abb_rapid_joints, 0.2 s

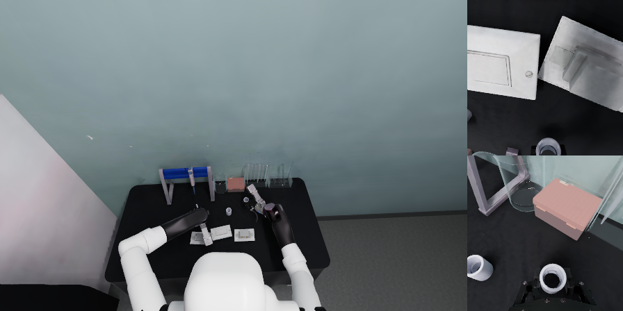R joints 39 13 -26 -56 9 31 26, 640 -74 55, 62 49 -61, 62 -78 0, 33. L joints -73 35 97 -80 45 -5 -55, 547 187 50, 47 3 -88, -34 93 -14, 33. Camera -57 -2 1265, 67 1 -75, 1 -100 0
T_ROB_R: MoveAbsJ [38.8,12.7,-26.3,-56.2,9.4,31.4,26.1], vmax, fine, tool0;
T_ROB_R: g_MoveTo 32.8;
T_ROB_L: MoveAbsJ [-73.3,35.0,97.5,-80.2,45.3,-5.2,-55.0], vmax, fine, tool0;
T_ROB_L: g_MoveTo 32.9;

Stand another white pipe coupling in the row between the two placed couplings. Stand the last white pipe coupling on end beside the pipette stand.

T_ROB_R: MoveAbsJ [33.9,18.7,-27.7,-63.3,9.9,30.0,32.7], vmax, fine, tool0;
T_ROB_R: g_MoveTo 0.0;
T_ROB_L: MoveAbsJ [-71.8,36.7,88.3,-75.5,29.5,-4.5,-55.1], vmax, fine, tool0;
T_ROB_L: g_MoveTo 0.0;
